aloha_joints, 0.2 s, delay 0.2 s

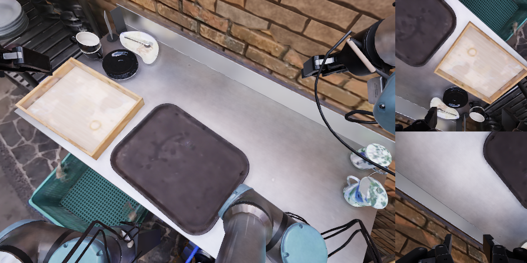R joints 49 -125 112 -96 -71 -42, 378 -299 397, 44 5 -90, -9 100 1, 47. L joints 73 -126 111 -103 -81 -16, 378 326 422, 48 2 -88, -2 100 1, 88. Camera 76 7 762, 41 -6 -91, -6 -100 3
[1.274, -2.191, 1.938, -1.790, -1.415, -0.281, 1.00, 0.860, -2.185, 1.958, -1.669, -1.245, -0.741, 0.54]

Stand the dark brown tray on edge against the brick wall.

[1.274, -2.191, 1.938, -1.790, -1.415, -0.281, 1.00, 1.140, -1.947, 2.036, -1.709, -1.292, -0.812, 0.34]
